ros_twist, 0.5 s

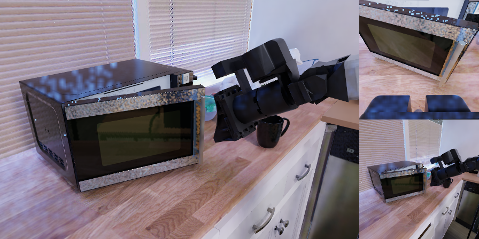R 447 25 186, 85 -4 -53, -3 -100 2, 0. Camera 156 475 470, 61 -68 -41, -74 -67 0

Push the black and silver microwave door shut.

twist: {linear: {x: 0.118, y: 0.022, z: -0.031}, angular: {x: -0.01, y: -0.17, z: -0.03}}
gripper: {position: 0.000}
